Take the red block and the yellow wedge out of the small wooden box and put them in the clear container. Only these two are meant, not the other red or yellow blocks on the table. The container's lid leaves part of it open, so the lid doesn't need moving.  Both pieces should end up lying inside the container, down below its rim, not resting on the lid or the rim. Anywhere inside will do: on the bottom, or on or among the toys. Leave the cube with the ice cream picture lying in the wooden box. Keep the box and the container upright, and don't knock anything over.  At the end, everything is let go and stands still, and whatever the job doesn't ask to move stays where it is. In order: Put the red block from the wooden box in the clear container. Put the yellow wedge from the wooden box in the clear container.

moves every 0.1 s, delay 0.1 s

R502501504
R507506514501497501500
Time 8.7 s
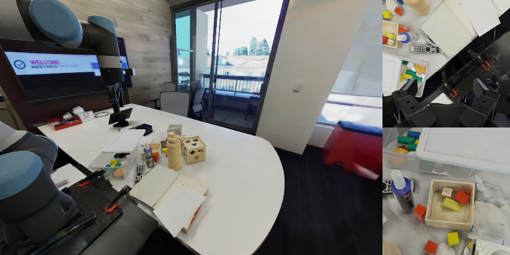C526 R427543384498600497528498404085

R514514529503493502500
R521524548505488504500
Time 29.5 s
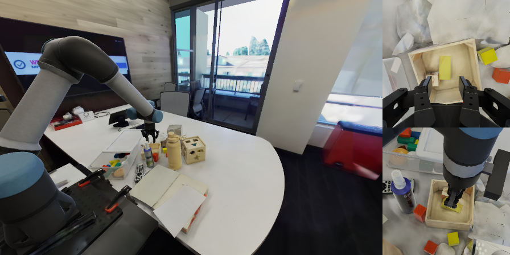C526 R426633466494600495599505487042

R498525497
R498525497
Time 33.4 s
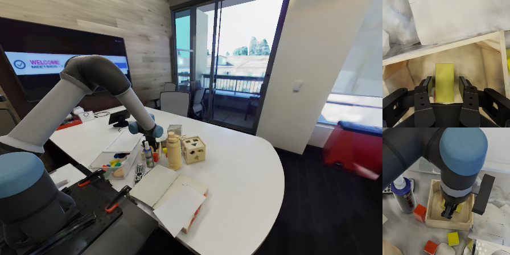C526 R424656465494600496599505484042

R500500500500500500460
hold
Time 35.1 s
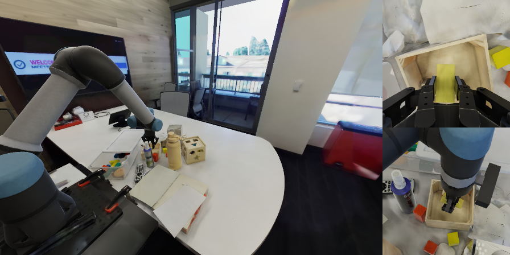C526 R424643465494600496599505484028

R502412501
R502432501
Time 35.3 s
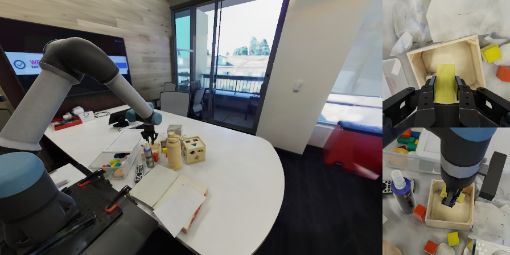C526 R425633465494600496599505484028

R502453501
R502473501
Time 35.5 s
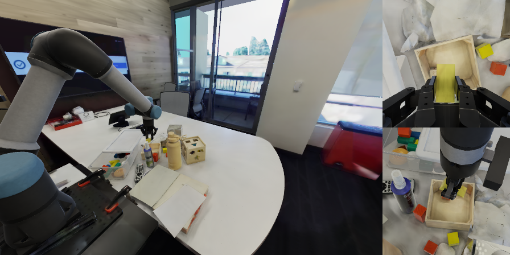C526 R425623465494600496599505484028

R503486502
R503494502
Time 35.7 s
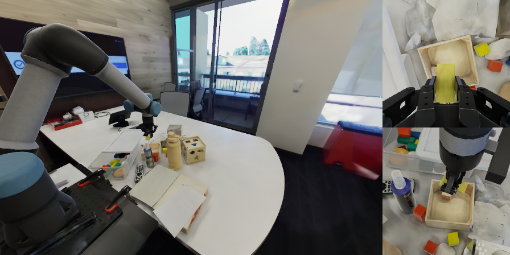C526 R424619465494600496599505484028

R502500502
R502503501
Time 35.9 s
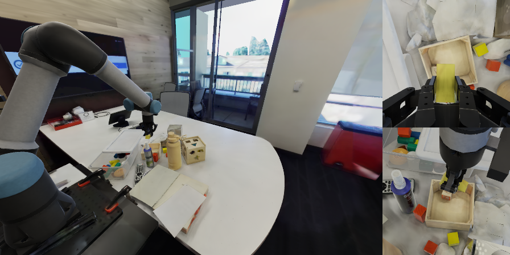C526 R425617465494600496599505484028

R501505500
R500505500
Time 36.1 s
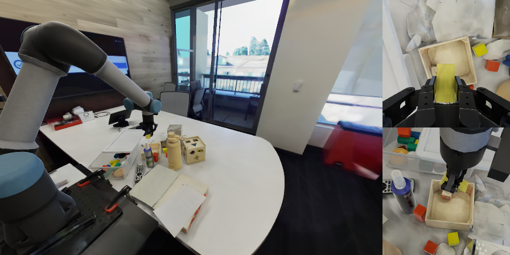C526 R425617466494600496599505484028

R500505500
R499505499
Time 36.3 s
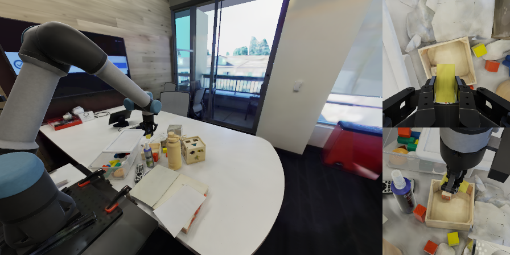C526 R425617466494600496599505484028

R499504499
R499503499
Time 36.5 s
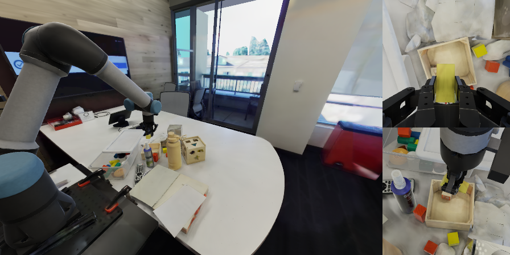C526 R425618466494600496599505484028

R499501499
hold
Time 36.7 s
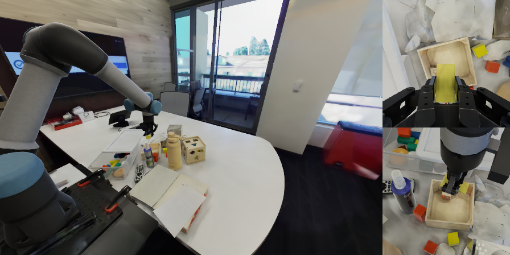C526 R425618466494600496599505484028

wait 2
R494499495
R479499482500501500490
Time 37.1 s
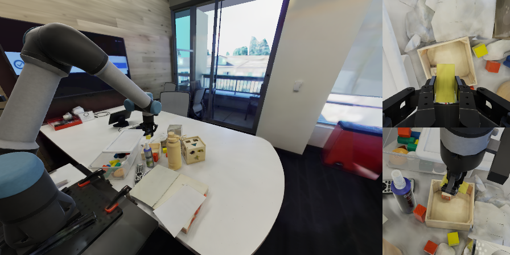C526 R425618466494600496599505484028

R458498464
R435498442501503500490
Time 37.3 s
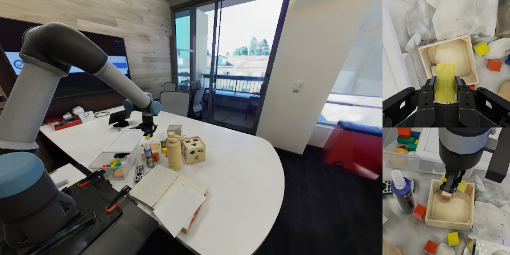C526 R423619464494600495599505484028

R415498420501503499490
R403499401501504499490
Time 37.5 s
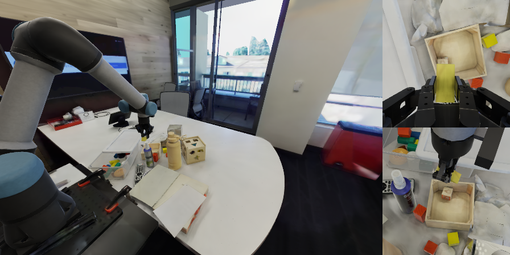C526 R414619456494600495598505483028

R423498419501503499490
R424500412501503500490
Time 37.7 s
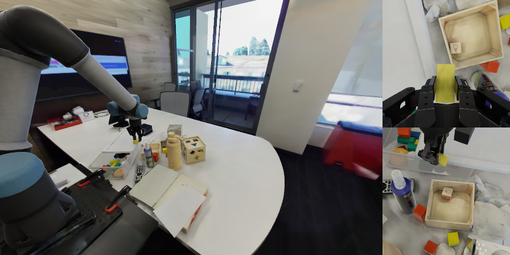C526 R402619444494600496598505481028

R429501411501503500490
R435502412
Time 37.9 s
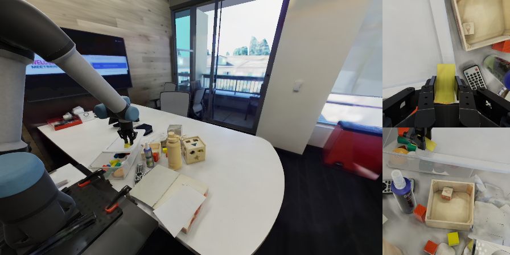C526 R394619434494600496598505480028

R447502426
R464501448
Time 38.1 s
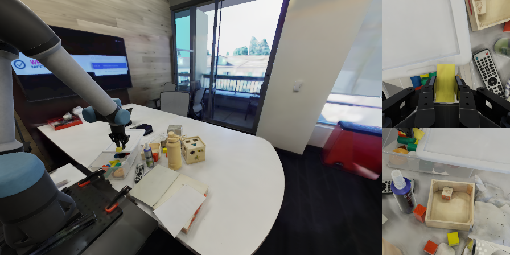C526 R386620423494600496598505479028

R479499469
R489499485
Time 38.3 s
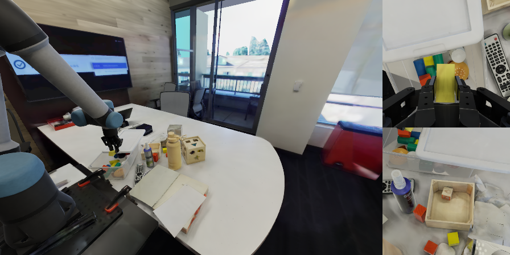C526 R382620418494600496598505479028

R495498494
R497498498
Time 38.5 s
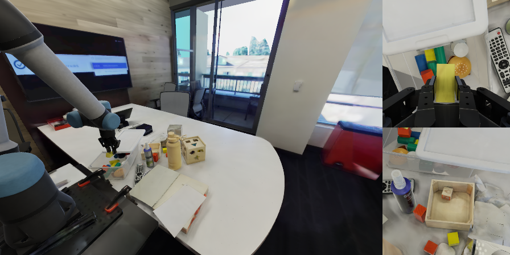C526 R381620416494600496598505479028

R499498500
R499498501
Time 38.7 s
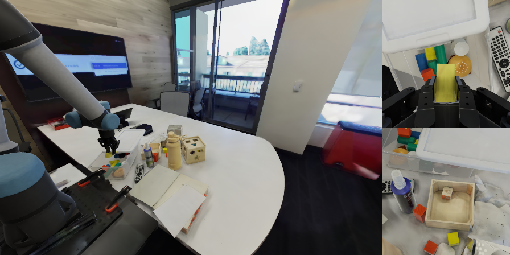C526 R380620415494600496598505479028

R500498502
R500499502
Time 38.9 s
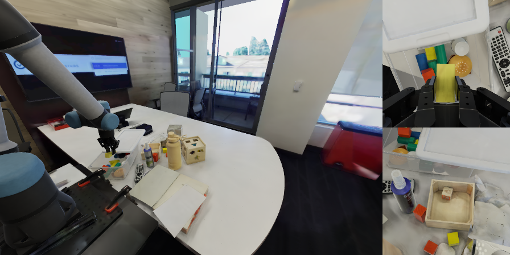C526 R380620415494600496598505479028

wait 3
R501508502
R502528505500501500490
R502553506
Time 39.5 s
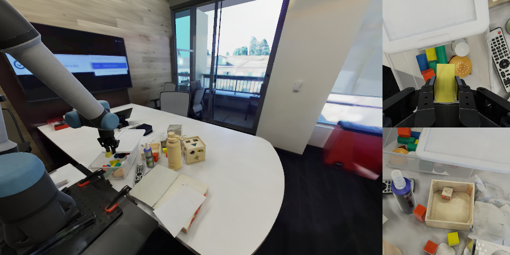C526 R380620416494600497598505479028

R501576505
R500586502
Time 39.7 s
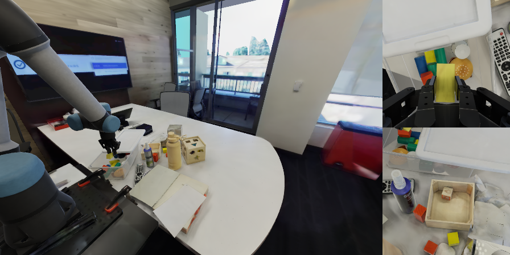C526 R381625417494600497597505478028

R499578498
R498557496
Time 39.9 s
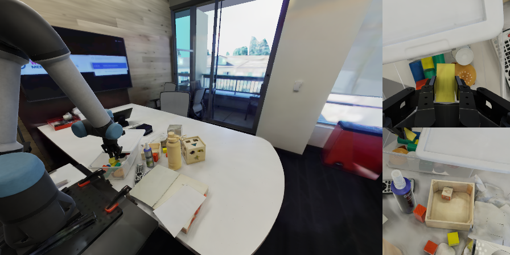C526 R381635418494600497597505478028

R498536495
R498520495
